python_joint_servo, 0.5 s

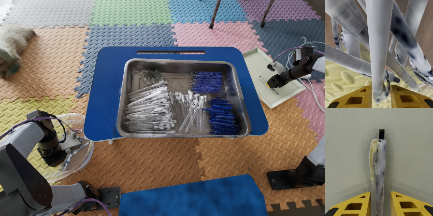R joints -16 131 99 -45 -11 -41, 475 -503 -213, 26 13 -96, 44 -90 0, 15. L joints 30 89 44 -49 -21 80, 157 559 -206, -24 28 -93, -78 -63 1, 15. Camera 20 170 474, 45 -8 -89, -9 -99 5
right.servo_j([-0.283, 2.291, 1.725, -0.784, -0.197, -0.711])
right.gripper.move(0.015)
left.servo_j([0.518, 1.558, 0.772, -0.859, -0.373, 1.395])
left.gripper.move(0.015)

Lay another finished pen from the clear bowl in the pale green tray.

right.servo_j([-0.291, 2.219, 1.857, -0.988, -0.199, -0.719])
left.servo_j([0.478, 1.466, 0.954, -1.150, -0.369, 1.352])
left.gripper.move(0.000)
